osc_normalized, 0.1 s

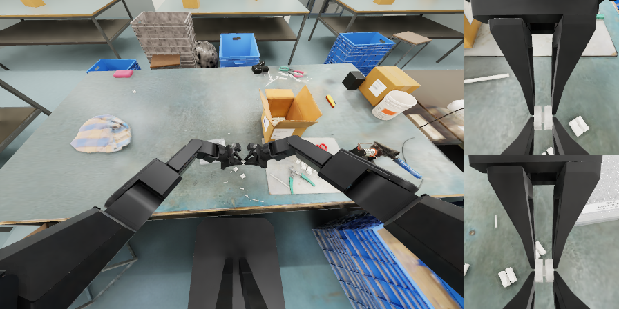R 504 -46 73, -1 76 -65, 100 0 -1, 15. L 504 -18 74, 0 -81 -58, -100 0 0, 15. Base. Camera 218 23 637, 50 0 -86, -1 -100 0

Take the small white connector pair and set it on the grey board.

[0.000, 0.000, 0.000, 0.000, 0.000, 0.000, 0.88, 0.000, 0.000, 0.000, 0.000, 0.000, 0.000, 1.00, 0.000, 0.000, 0.000]
